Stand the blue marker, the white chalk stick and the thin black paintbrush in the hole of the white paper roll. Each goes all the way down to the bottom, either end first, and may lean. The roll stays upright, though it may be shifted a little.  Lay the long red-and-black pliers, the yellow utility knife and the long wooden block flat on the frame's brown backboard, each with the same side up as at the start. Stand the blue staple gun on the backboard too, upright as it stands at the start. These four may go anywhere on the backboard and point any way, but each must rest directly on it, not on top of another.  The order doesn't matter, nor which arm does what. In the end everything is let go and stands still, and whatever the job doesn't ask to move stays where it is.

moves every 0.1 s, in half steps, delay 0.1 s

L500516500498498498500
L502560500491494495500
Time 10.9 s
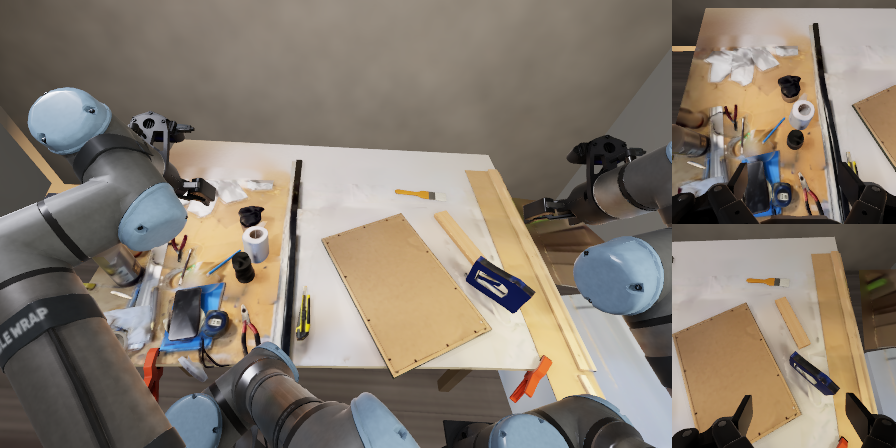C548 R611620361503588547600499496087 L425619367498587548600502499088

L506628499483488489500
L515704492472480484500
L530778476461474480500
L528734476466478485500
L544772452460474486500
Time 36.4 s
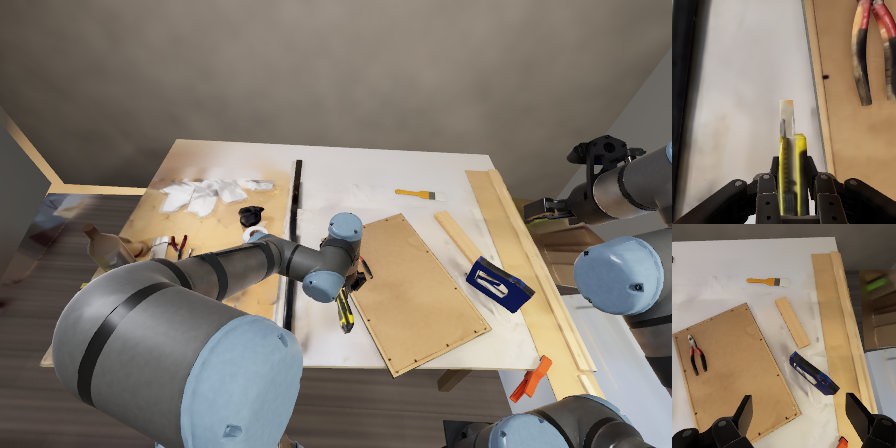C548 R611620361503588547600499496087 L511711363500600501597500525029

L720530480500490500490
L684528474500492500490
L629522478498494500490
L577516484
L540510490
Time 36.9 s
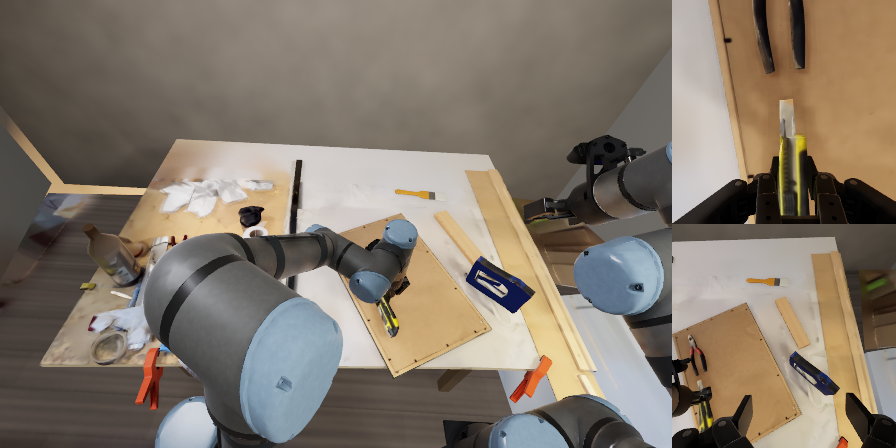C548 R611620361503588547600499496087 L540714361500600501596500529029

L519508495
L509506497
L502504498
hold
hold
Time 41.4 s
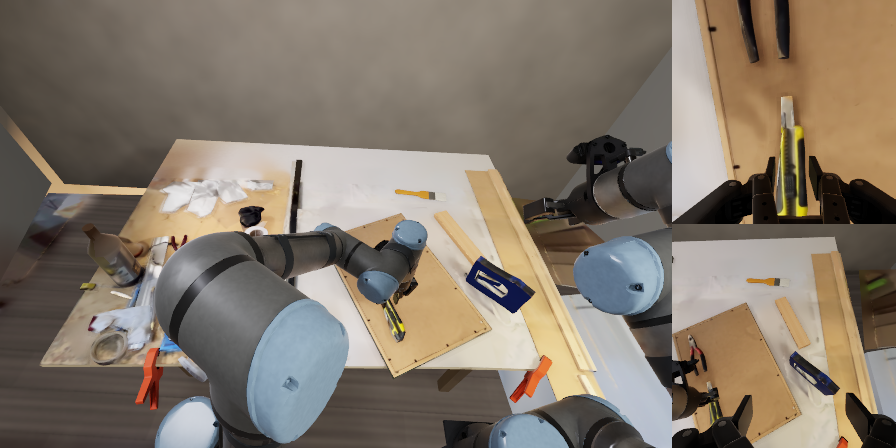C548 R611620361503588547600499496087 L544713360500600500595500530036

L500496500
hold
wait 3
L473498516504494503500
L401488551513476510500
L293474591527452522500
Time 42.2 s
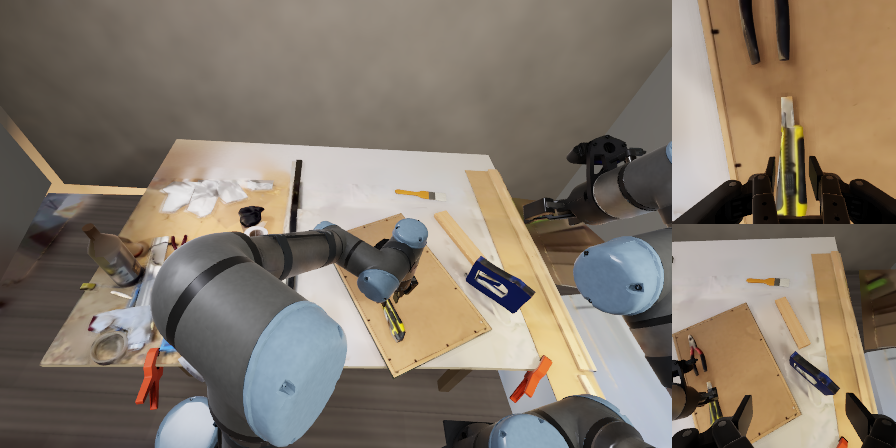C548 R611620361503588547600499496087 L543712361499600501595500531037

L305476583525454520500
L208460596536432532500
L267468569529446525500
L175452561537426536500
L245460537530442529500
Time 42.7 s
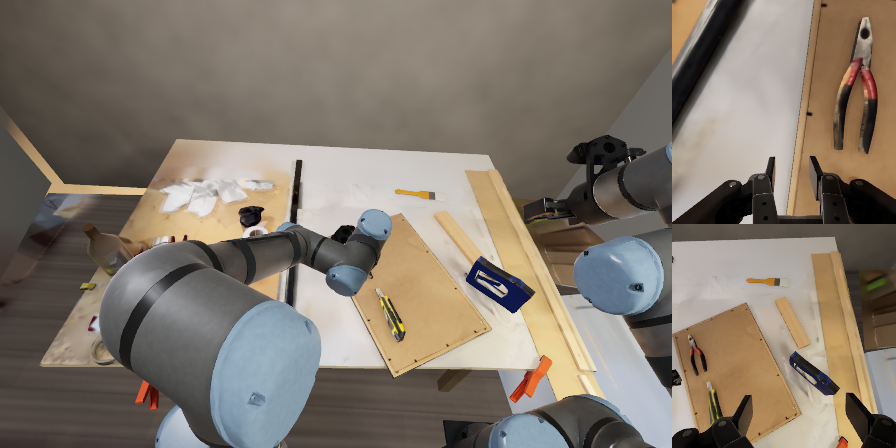C548 R611620361503588547600499496087 L511707374485598513583505555037

L164444512538420540500
L241456498529438533500
L182442464534422542500
L259456462525440532500
L228448429530430539500
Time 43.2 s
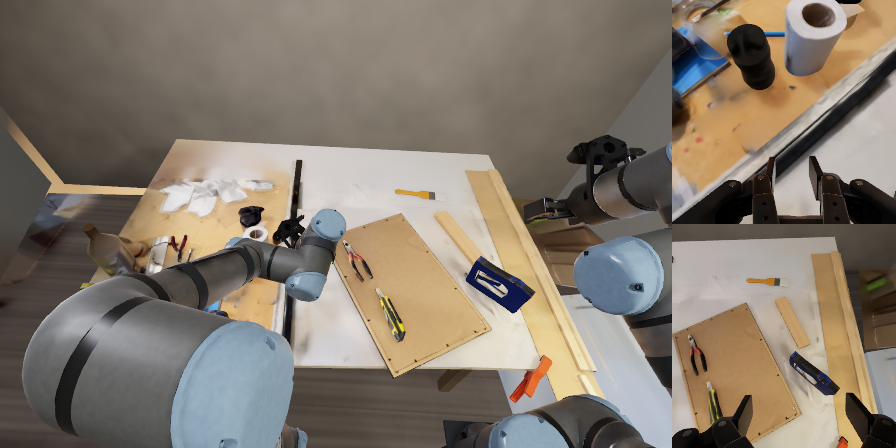C548 R611620361503588547600499496087 L467700377462590521557506582037

L301460439522448530500
L298458420523444532500
L336464424518452527500
L382474441513464520500
L424484458508478513500
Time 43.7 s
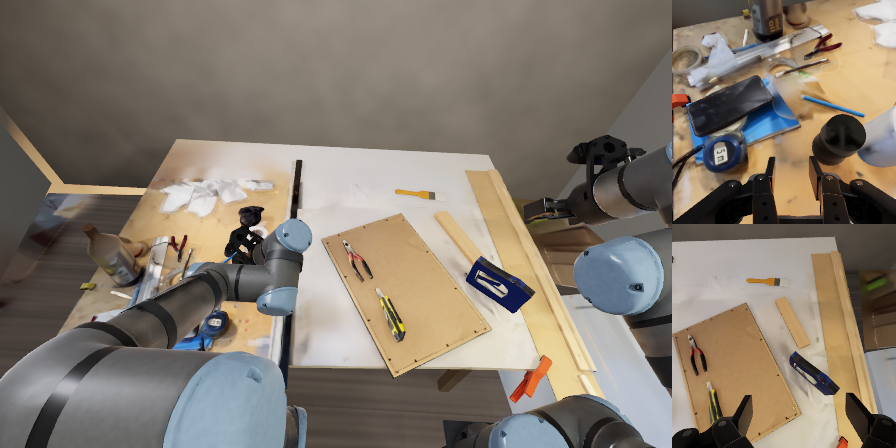C548 R611620361503588547600499496087 L434693368442579517530502595037

L459492475505488507500
L480498487502494502500
L491500493
L495502495
L498502498
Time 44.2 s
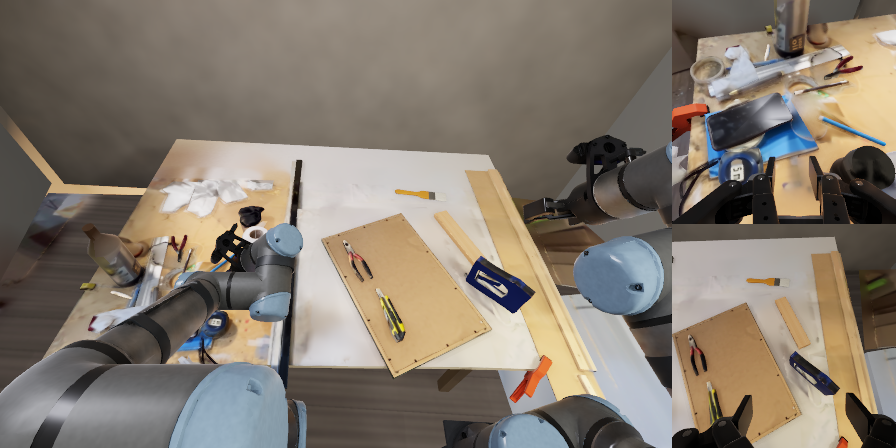C548 R611620361503588547600499496087 L427691364437576515523500597037

hold
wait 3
L495504503
L477512515498500498500
L451524529499498496500
L416538544497498493500
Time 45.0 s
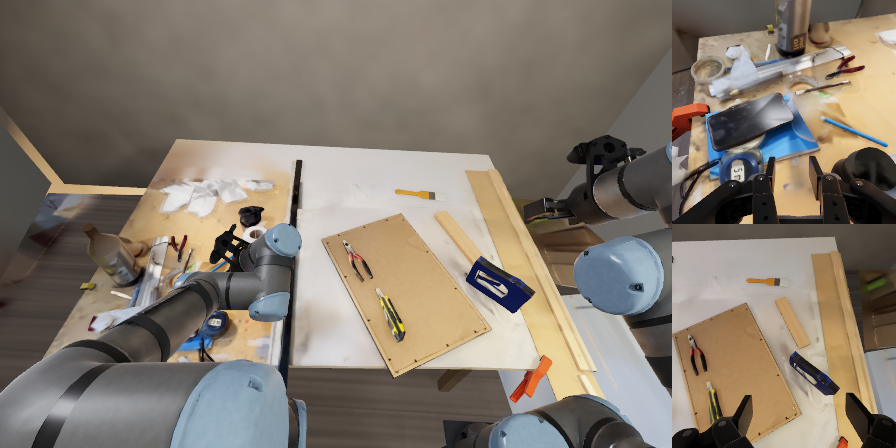C548 R611620361503588547600499496087 L426692364438577514522500597037

L378552554497496491500
L339562558500498490500
L303568554500498490500
L273572543501500494500
L251572524
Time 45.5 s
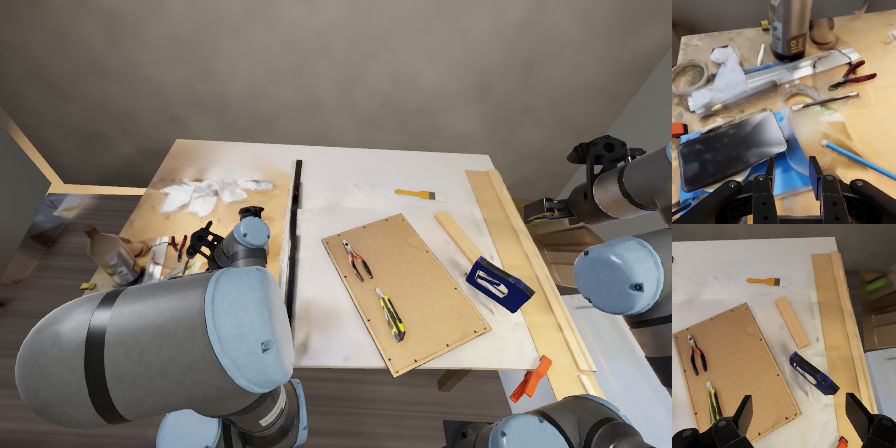C548 R611620361503588547600499496087 L407700372441580512521501598037

L304554510
L299550493504502503500
L301546475503502507500
L296544460503502509500
L304540449502502512500
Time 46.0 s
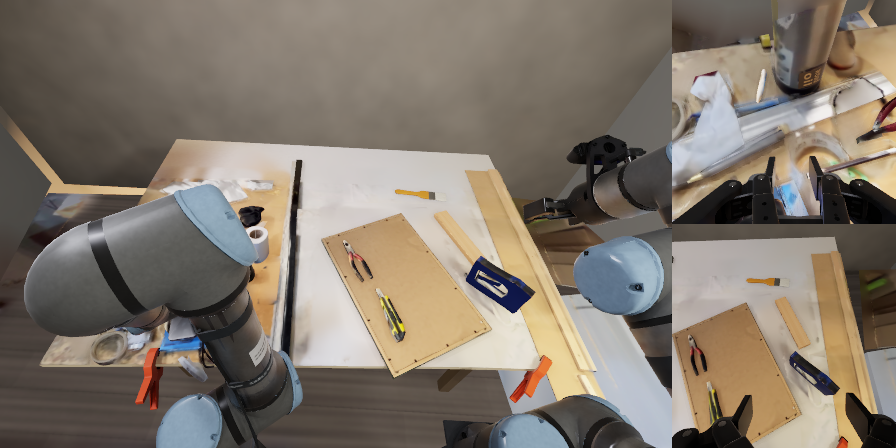C548 R611620361503588547600499496087 L375709373442580513521500598037

L330534445502502512500
L372524454500502510500
L416516467501502508500
L451508478
L474504488
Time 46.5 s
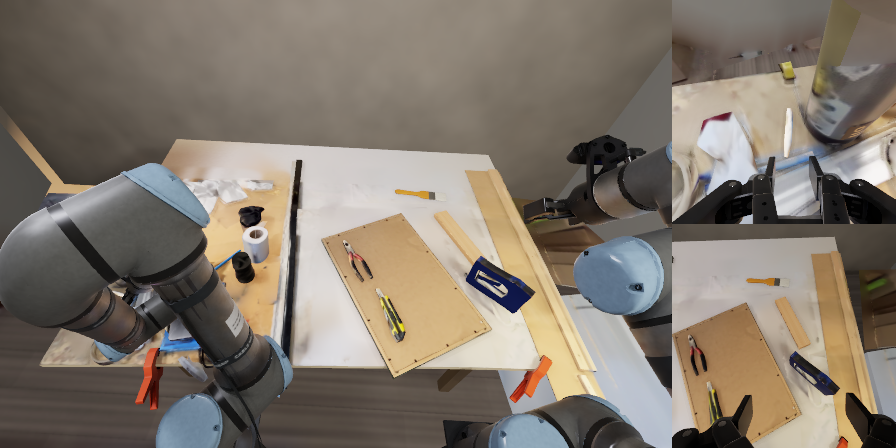C548 R611620361503588547600499496087 L352714367438577514522500597037

L487502494
L494502497
hold
hold
hold
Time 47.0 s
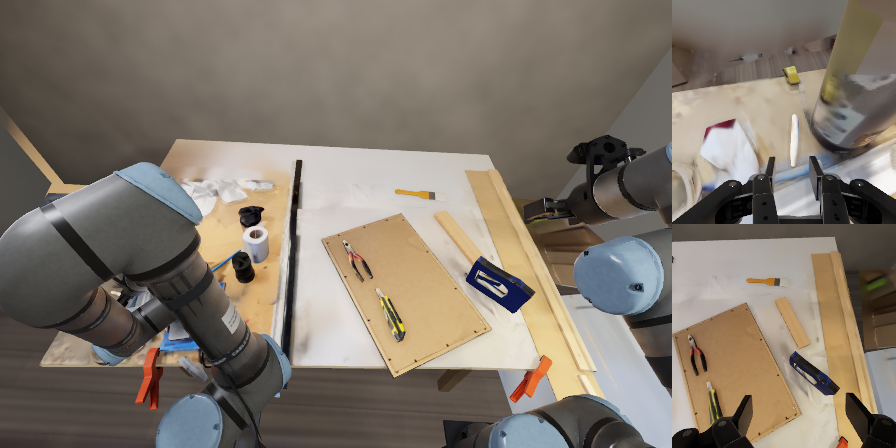C548 R611620361503588547600499496087 L350714366437576515523500597037

hold
hold
L493508503500500500486
L487518506500498500486
L478526509500498500486
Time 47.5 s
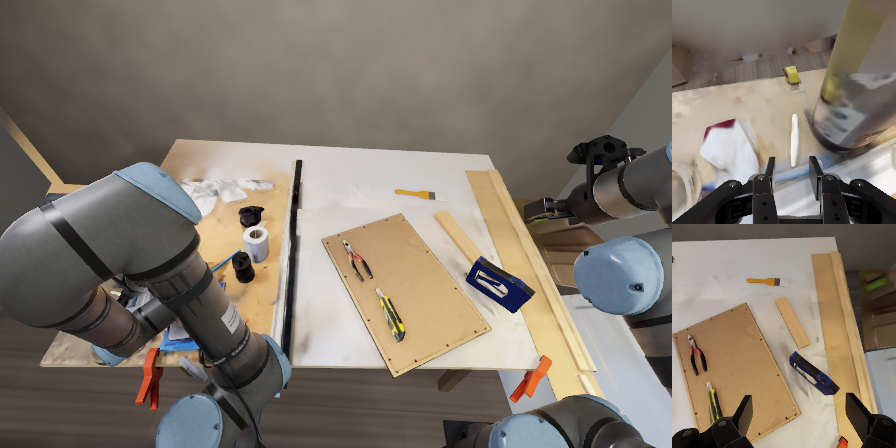C548 R611620361503588547600499496087 L350715366437576515523500597037

L474530512
L470534513500498500491
L470536513
L474530512
L480524509
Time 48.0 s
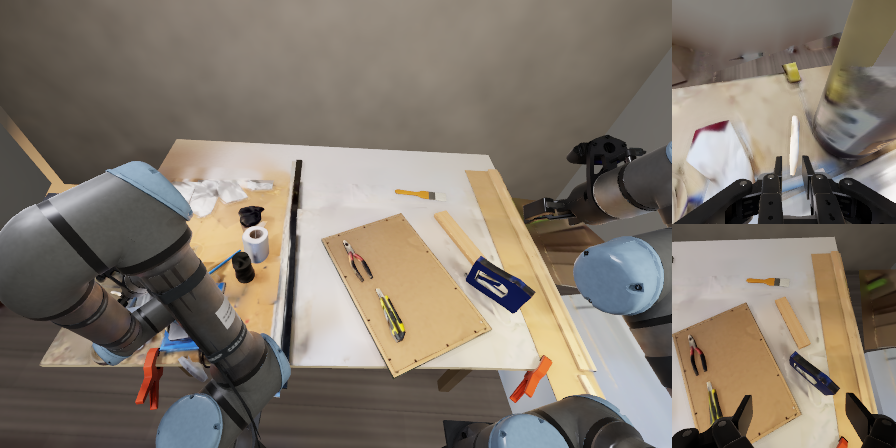C548 R611620361503588547600499496087 L346720367437576514522500598023

L487520506
L493514503
L495510503
L498506502500500500478
L498502502500500500478
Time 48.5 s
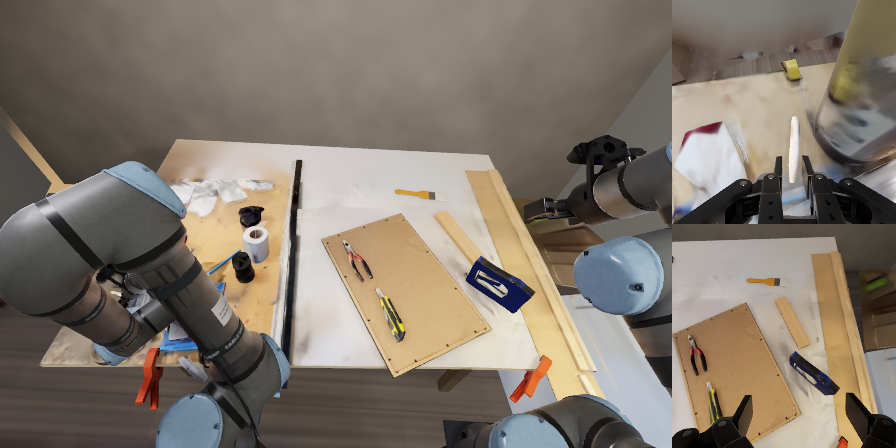C548 R611620361503588547600499496087 L345723368437576514522500598022

L498500502500500500478
hold
L500500502500500500485
L500500502500500500492
L500500502500500500492
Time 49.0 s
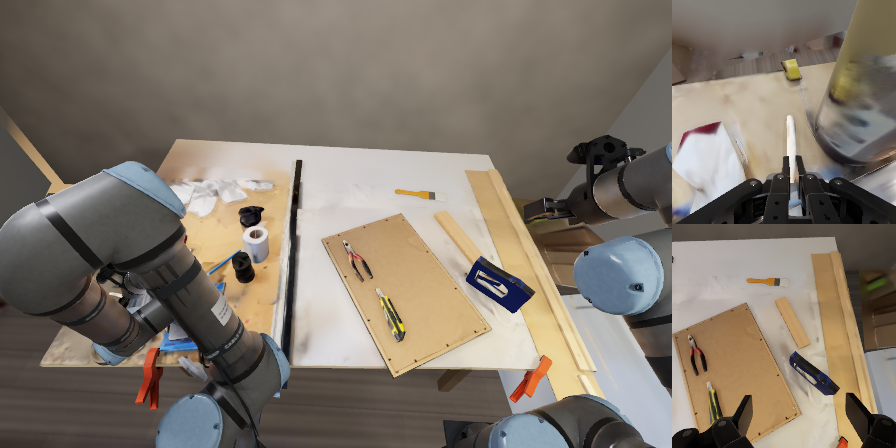C548 R611620361503588547600499496087 L344723368437576514522500598009

L500500500500500500492
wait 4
L506490499
L513480496
L519470495
L523462495
L525458494500498498492
L527456494
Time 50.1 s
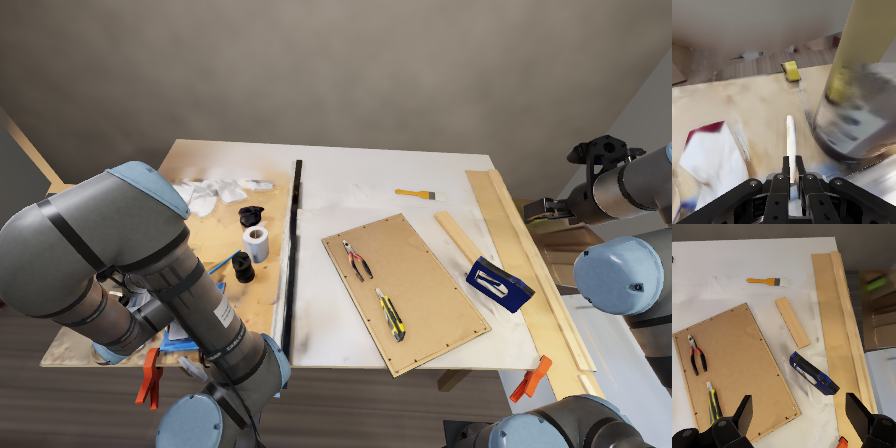C548 R611620361503588547600499496087 L346720368437576514522500598009

L527458494
L521456495506490489492
L515454496510482477492
L510462498510480475492
L504458499513474468492
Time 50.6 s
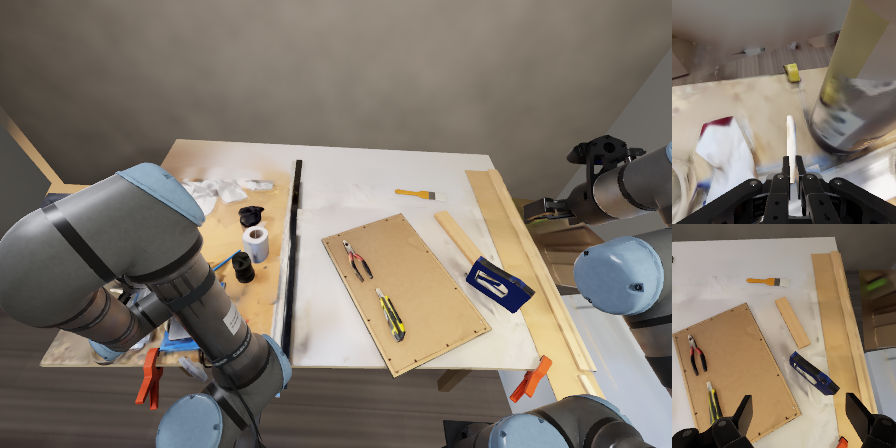C548 R611620361503588547600499496087 L350714367440579513518498598009

L502456498514468464492
L500464500511474469492
L500460500513470466492
L502458500514468464492
L502466500511474469492
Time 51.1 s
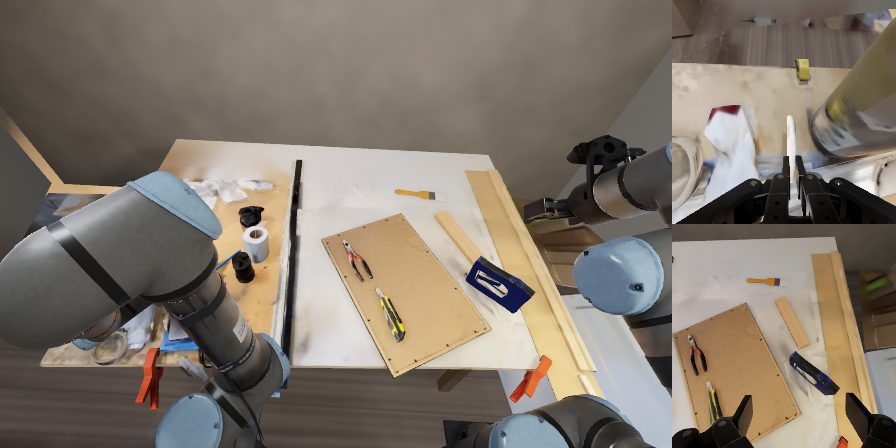C548 R611620361503588547600499496087 L351709367453588510503490599009

L502462500513472466492
L502458498514470464492
L500466500511474469492
L500462500513472466492
L500458500514468464492
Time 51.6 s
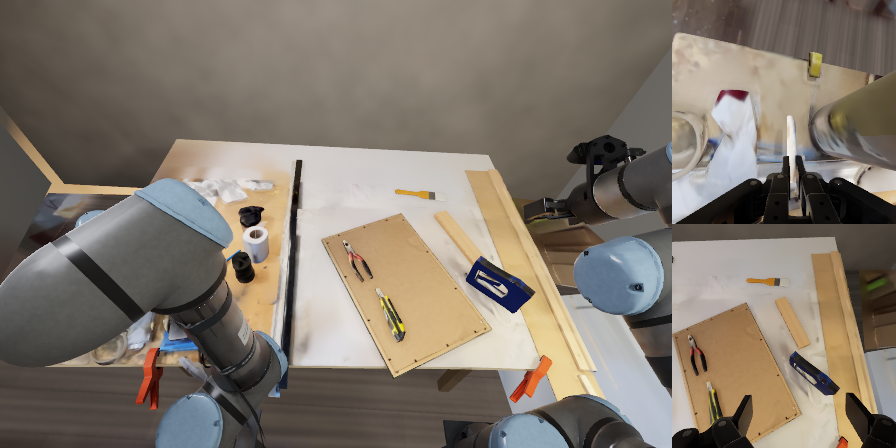C548 R611620361503588547600499496087 L351704367468594510486485598009

L500464500511474469492
L502460500513472468492
L502458500514468464492
L500464500511474471492
L500472500509482479492
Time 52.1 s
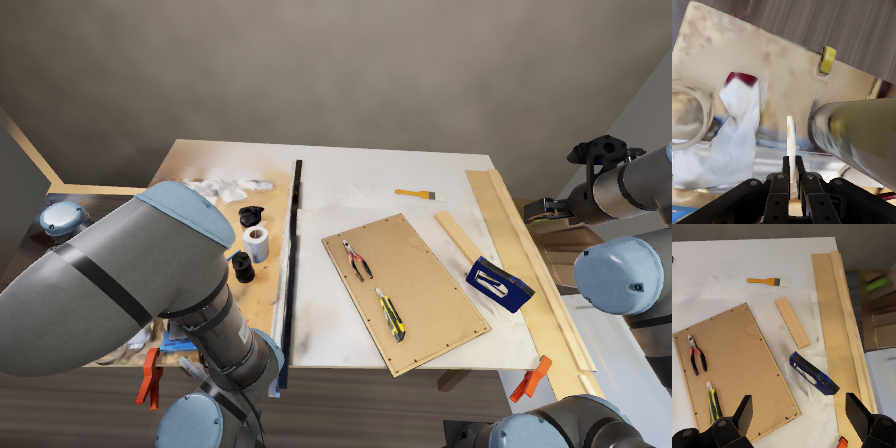C548 R611620361503588547600499496087 L351698367484598513469483593009

L498482500506488487492
L498488500503494494492
L498492500
L498494500
L498496500
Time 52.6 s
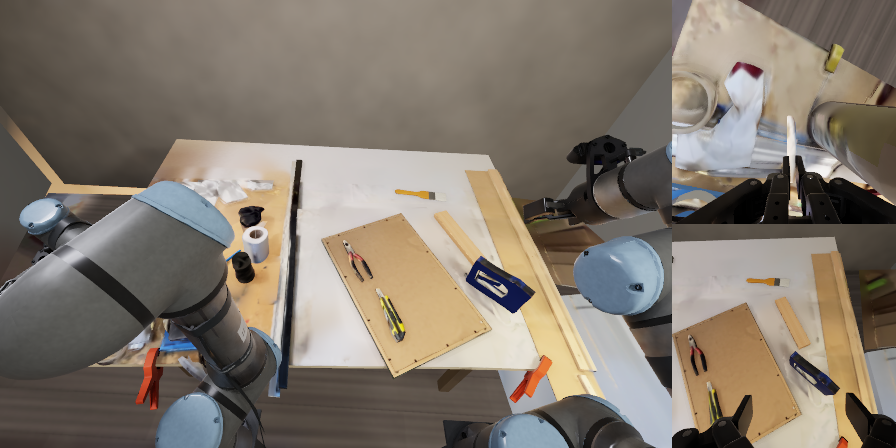C548 R611620361503588547600499496087 L352696367490598515461483591009

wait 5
L505500505
L517498521505498497492
L538496542507492495492
L564492571512488490492
L590486597516482486492
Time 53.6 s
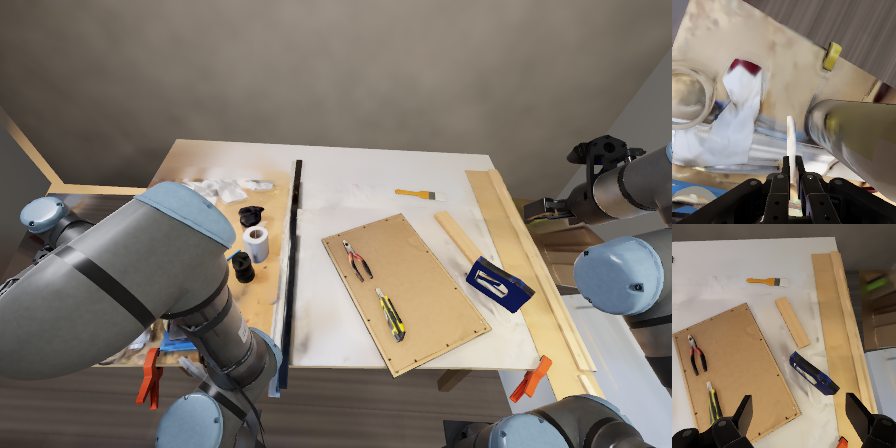C548 R611620361503588547600499496087 L353695369490598516460482590009

L619480620521478483492
L647476634524474477492
L674470645525472471492
L697466648525470468492
L718462645522468461492
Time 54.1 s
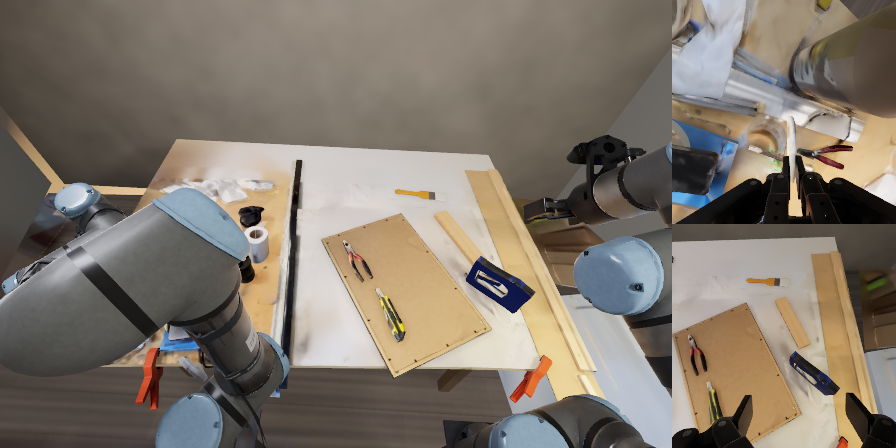C548 R611620361503588547600499496087 L371692387497597526448477582009

L673470610517476468492
L685468602513476466492
L694466591512476463492
L715462588510476459492
L726458580507476457492
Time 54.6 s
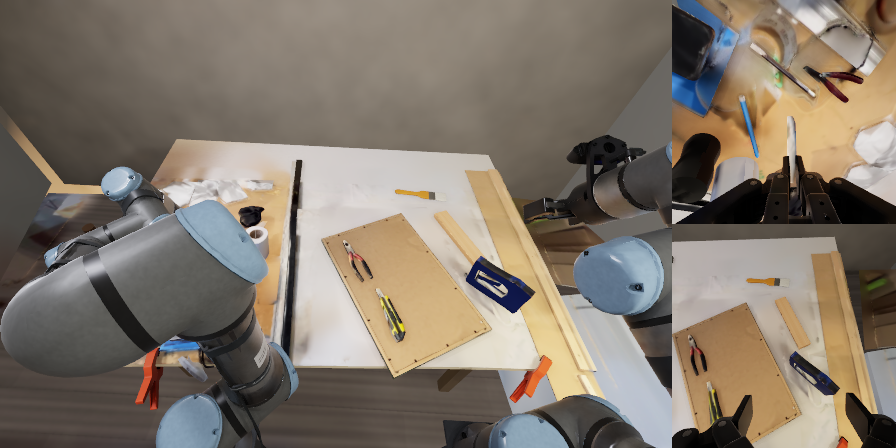C548 R611620361503588547600499496087 L400687405510593535433480571009

L726458568505476456492
L712460553503478458492
L688464539500482462492
L655470528499486467492
L615478518498490475492
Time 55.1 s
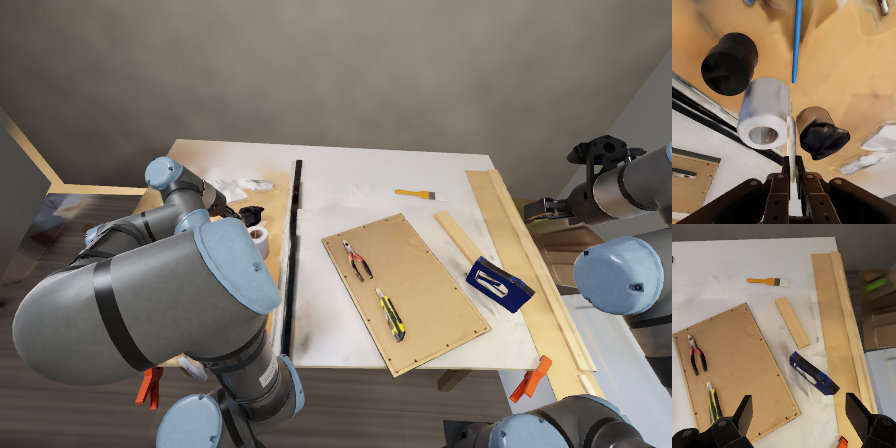C548 R611620361503588547600499496087 L431682415525588540422494562009

L575486510499494484492
L544492505499496492492
L524494504
L512496502
L508498501
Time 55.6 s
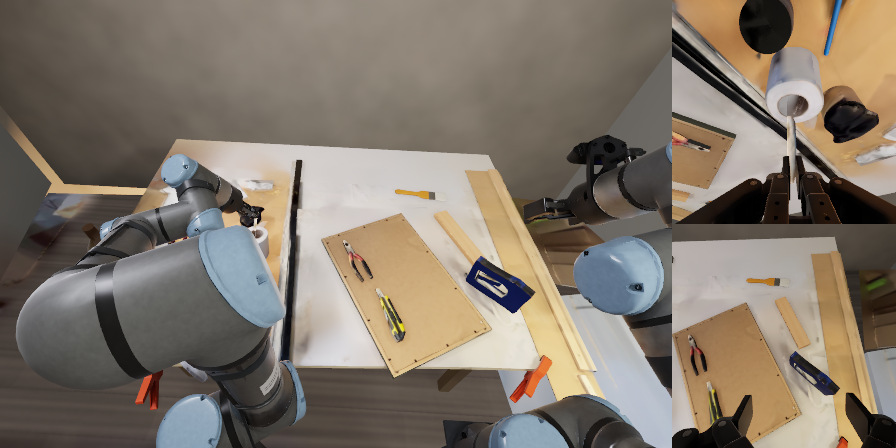C548 R611620361503588547600499496087 L443679416531586540420501559009

L504500501
hold
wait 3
L500512500
L498524500
L498536500
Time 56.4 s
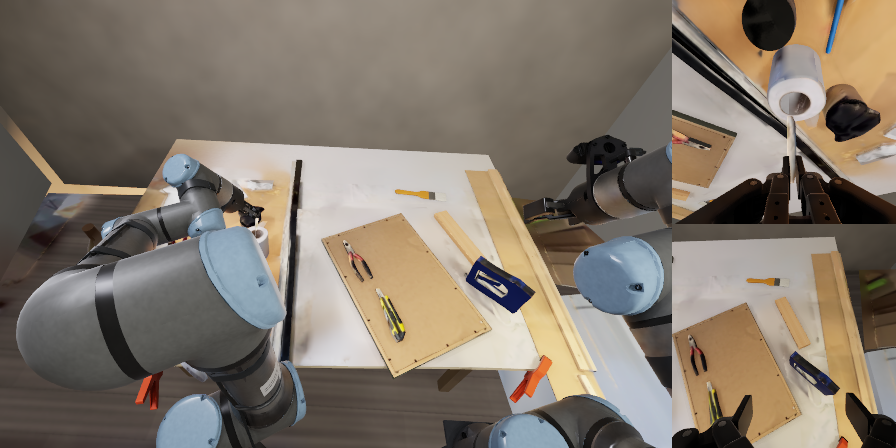C548 R611620361503588547600499496087 L443679417531586540420501559009

L498548498
L496552497
L496552497
L496550497
L494550497
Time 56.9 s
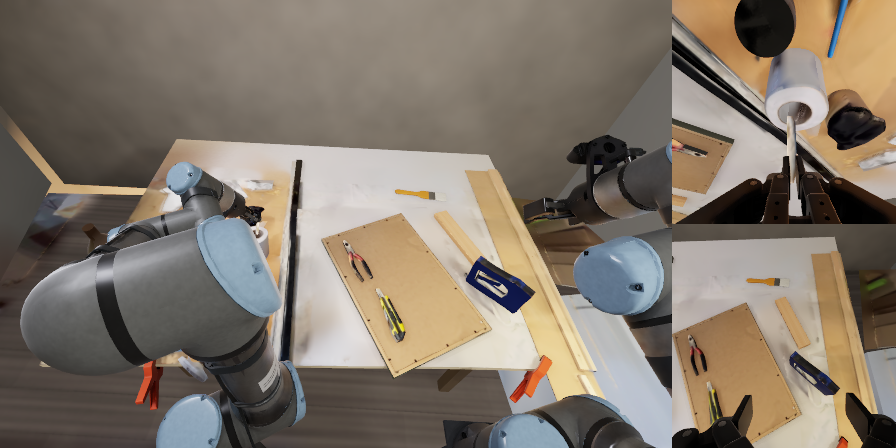C548 R611620361503588547600499496087 L443685417531586541420501559009

L494550497
L492552497
L493552495
L493554495
L493554495
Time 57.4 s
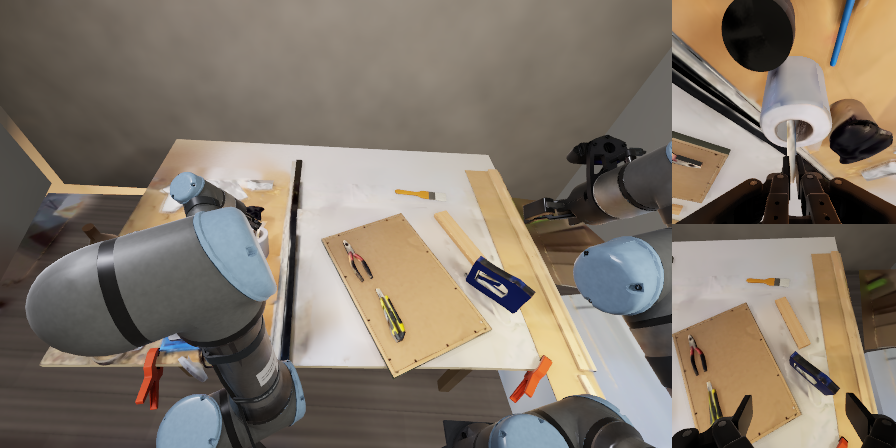C548 R611620361503588547600499496087 L442692417531586540420501559009

L492550497
L492542497
L494532497
L497522495498500498514
L497514495498500498508
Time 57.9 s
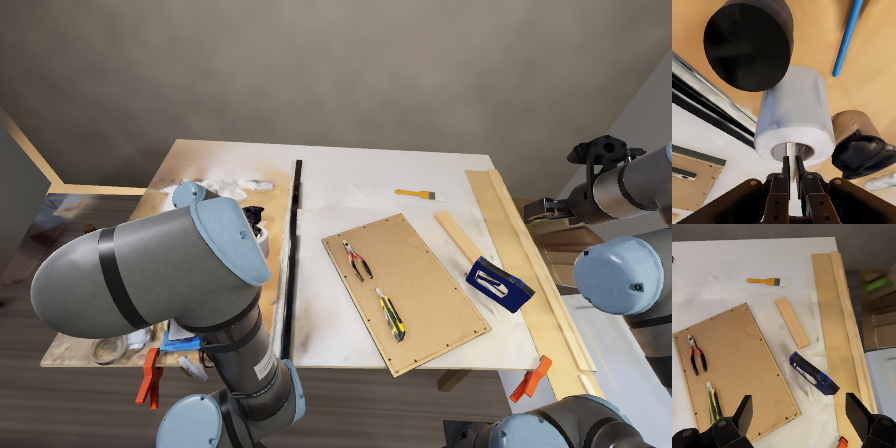C548 R611620361503588547600499496087 L441699416531586540420501559009

L498510498498500498508
L498506498498500500508
L498506498498500500507
L498504498
hold
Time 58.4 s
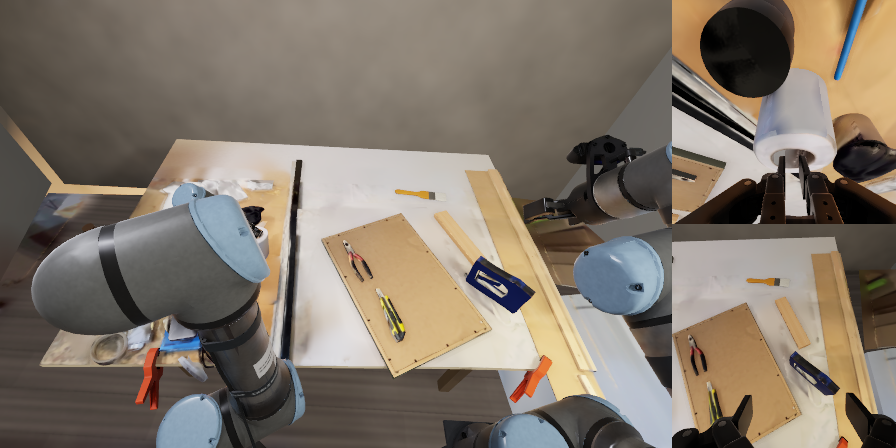C548 R611620361503588547600499496087 L441700416531586540420502560016

hold
hold
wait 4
L503488505
L507476505
L507476505
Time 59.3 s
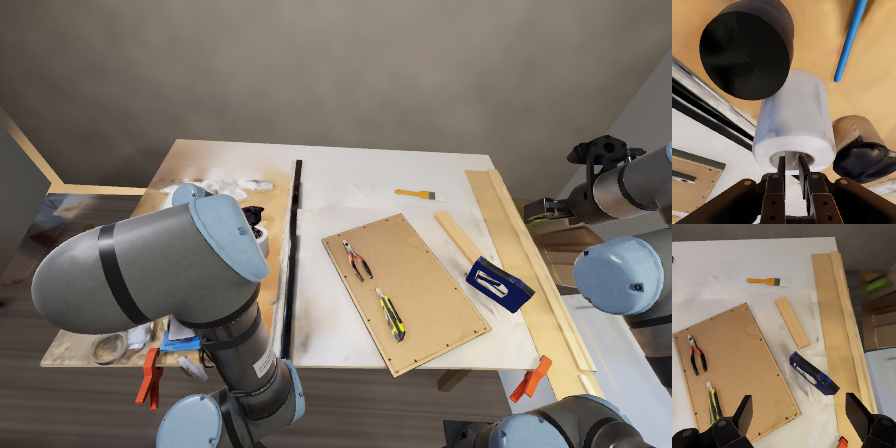C548 R611620361503588547600499496087 L441700416531586539420502559016

L502470498500502500514
L495468491500502502514
L490464484500504502514
L485462479499504504514
L485468481499504504508
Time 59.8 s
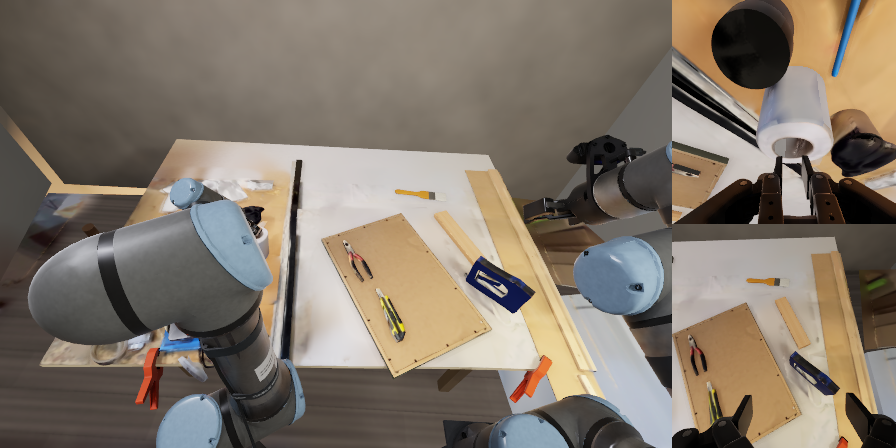C548 R611620361503588547600499496087 L441696415531587539420502560026

L488466486495508507500
L491462491490512513500
L495470495490512511500
L500478498493510509500
L502486498495506505500
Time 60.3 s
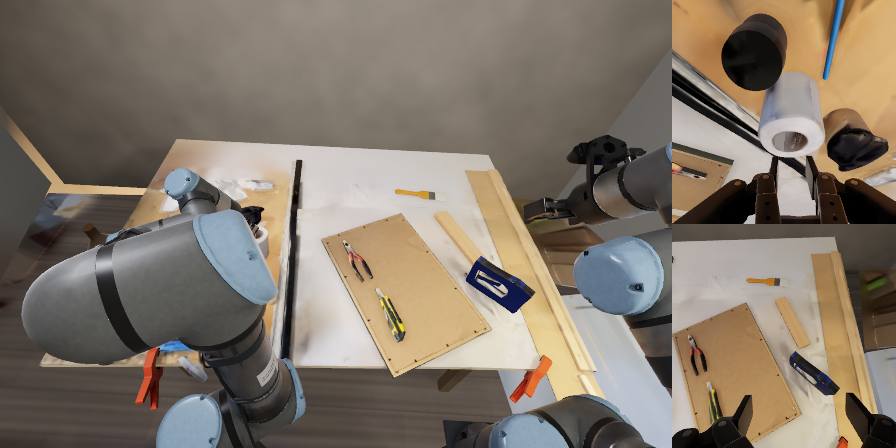C548 R611620361503588547600499496087 L439691413529589535423501563030

L502492498
L502494498
L502496498
hold
hold
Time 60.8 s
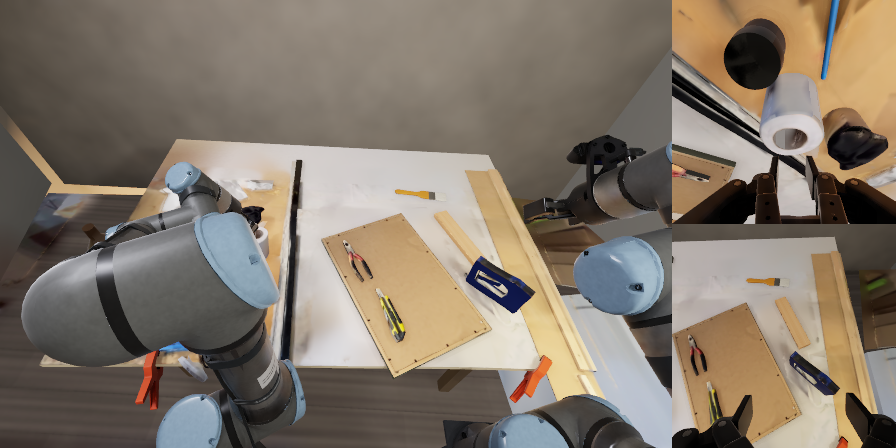C548 R611620361503588547600499496087 L439690413528590533424500565030

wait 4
L481512495
L431540475
L369576443498500502500
L316608407
L343594417
L334602395
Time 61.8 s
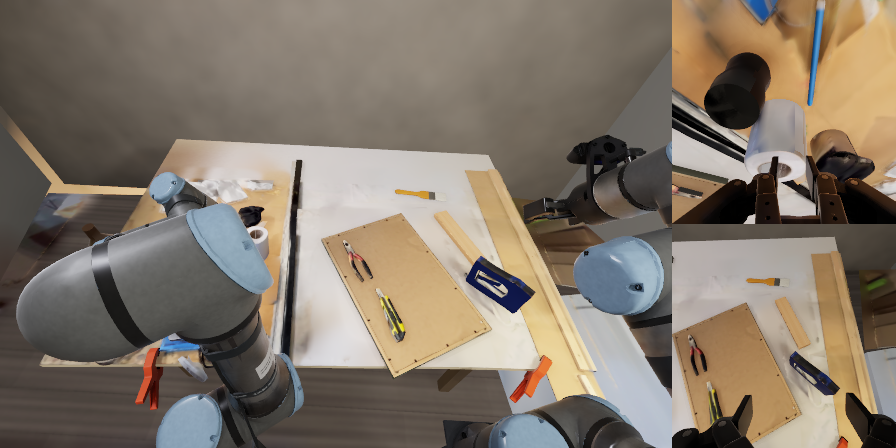C548 R611620361503588547600499496087 L426696408528590533424500565030

L349598391500500498500
L374584399
L410562425
L447540451
L472522473
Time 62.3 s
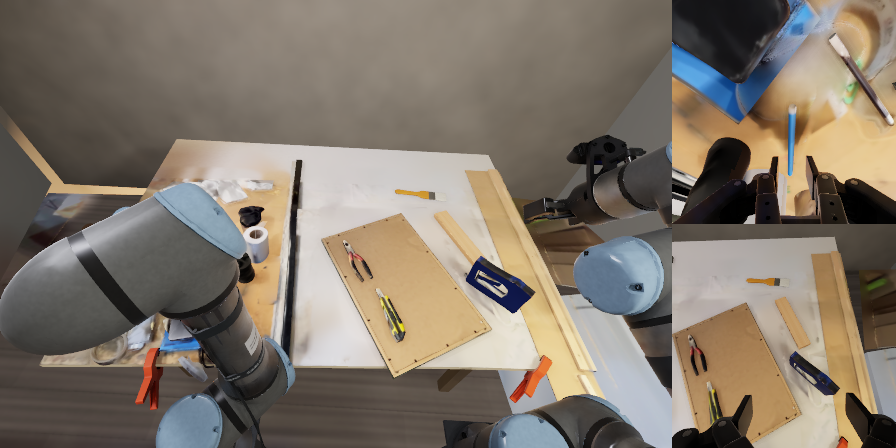C548 R611620361503588547600499496087 L405709394528590533424500565030

L486512486
L495508493
L499506496
L500504498
hold
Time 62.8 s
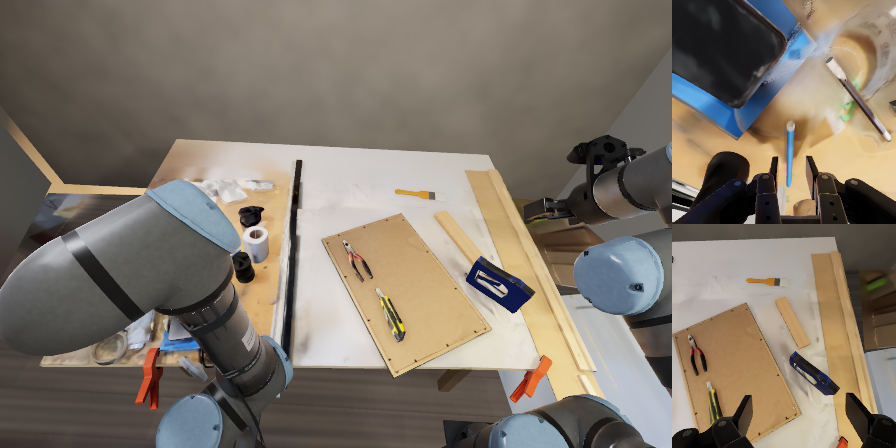C548 R611620361503588547600499496087 L403711391528590533424500565030

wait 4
L502510502
L502522502
L503534505
L505542505
L505546505
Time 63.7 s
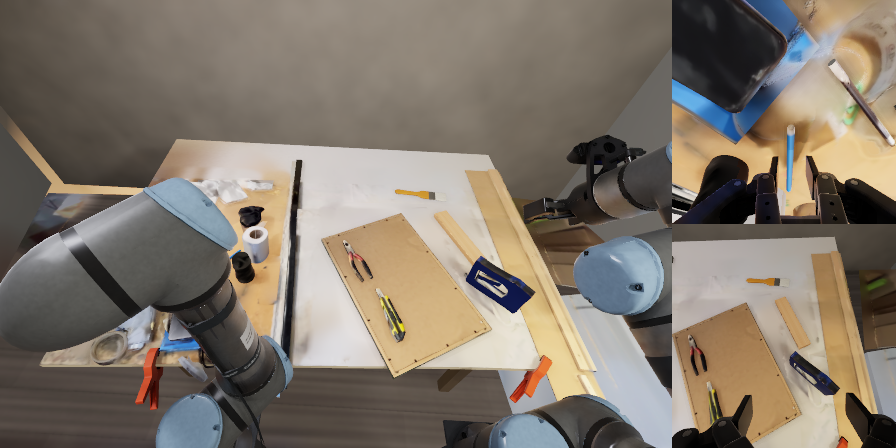C548 R611620361503588547600499496087 L403713392528590533424500565030

L505548505
L505550505
L504538503
L504530503
L502522500
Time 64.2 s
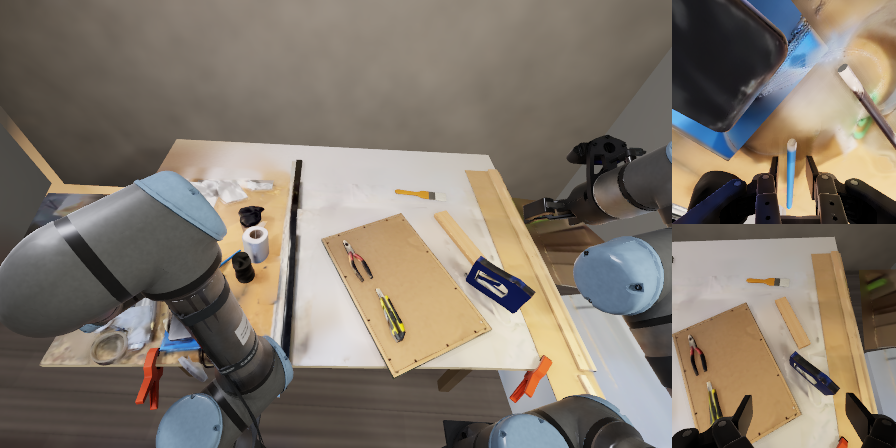C548 R611620361503588547600499496087 L403720392528590533424500565030

L502516500
L502512500
L502508500500500500470
L500504500500500500470
L500502500500500500470
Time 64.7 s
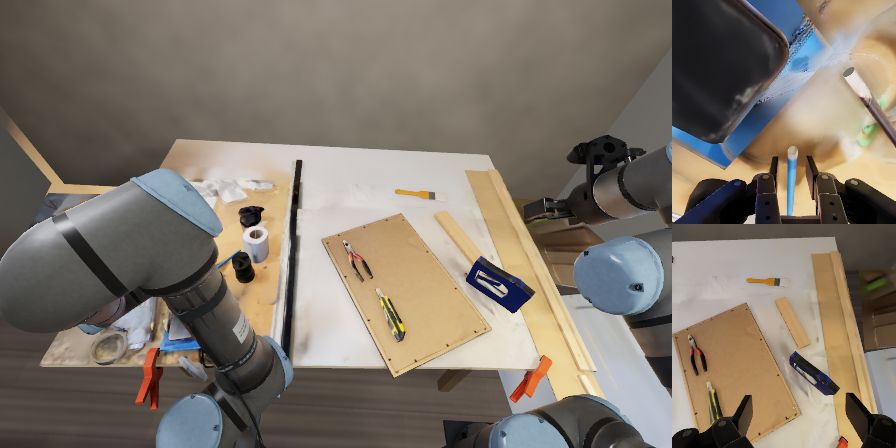C548 R611620361503588547600499496087 L404723392528590533424500565030

hold
L500502500500500500477
L500500500500500500491
L500500500500500500492
L500500500500500500492
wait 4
L500488500
L500476500498498500492
L500464500
